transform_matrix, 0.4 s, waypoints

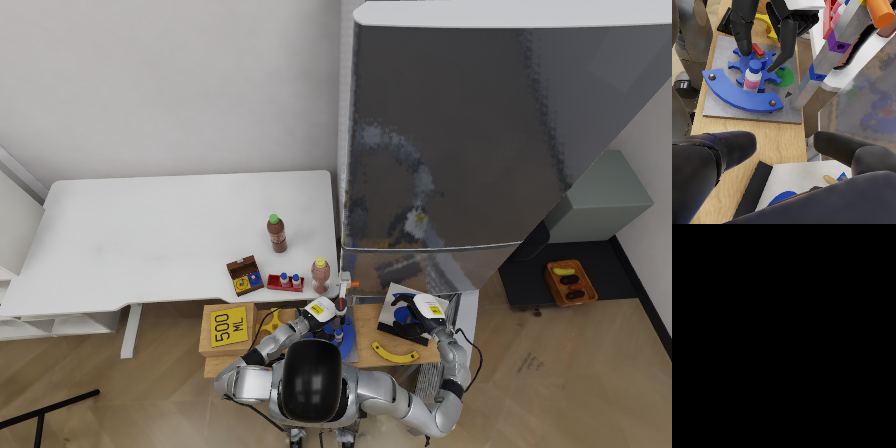R 262 -236 127, 13 74 -66, 96 7 27, 45, tips -19 92 191, -20 151 198, -18 100 111, -38 101 108, -57 105 101. L 233 -52 20, -20 -52 -83, 83 -54 14, 43, tips 10 93 193, 11 152 198, 12 102 112, 31 108 109, 50 113 101. Camera -126 -32 1278, 53 0 -85, 4 -100 2
right matrix: -0.251 0.959 0.133 0.262 0.673 0.074 0.736 -0.236 0.696 0.274 -0.664 0.127; gripper: 0.045; thumb: -0.019 0.092 0.191; index: -0.020 0.151 0.198; middle: -0.018 0.100 0.111; ring: -0.038 0.101 0.108; little: -0.057 0.105 0.101
left matrix: 0.522 0.830 -0.197 0.233 0.662 -0.540 -0.520 -0.052 -0.538 0.142 -0.831 0.020; gripper: 0.043; thumb: 0.010 0.093 0.193; index: 0.011 0.152 0.198; middle: 0.012 0.102 0.112; ring: 0.031 0.108 0.109; little: 0.050 0.113 0.101

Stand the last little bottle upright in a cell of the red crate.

right matrix: -0.252 0.959 0.133 0.262 0.673 0.074 0.736 -0.236 0.695 0.275 -0.664 0.127; gripper: 0.050; thumb: -0.019 0.093 0.191
left matrix: 0.520 0.831 -0.200 0.227 0.665 -0.540 -0.516 -0.059 -0.537 0.135 -0.833 0.000; gripper: 0.052; index: 0.012 0.152 0.198
